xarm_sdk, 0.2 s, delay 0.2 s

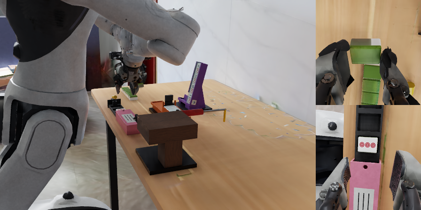R 219 136 106, -8 51 -85, 100 6 -5, 52. L 322 300 92, 9 -44 -89, -100 -7 -7, 34. Camera -75 -1043 442, 33 89 -31, 94 -34 0
right.set_servo_cartesian([219.1, 136.2, 106.4, -176.4, -31.1, 91.8])
right.set_gripper_position(364)
left.set_servo_cartesian([321.9, 299.9, 91.8, -175.6, -26.7, -88.0])
left.set_gripper_position(243)

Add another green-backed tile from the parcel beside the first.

right.set_servo_cartesian([211.6, 146.5, 84.1, -177.7, -18.9, 90.7])
right.set_gripper_position(369)
left.set_servo_cartesian([317.3, 304.6, 73.7, -177.3, -14.5, -89.6])
left.set_gripper_position(0)
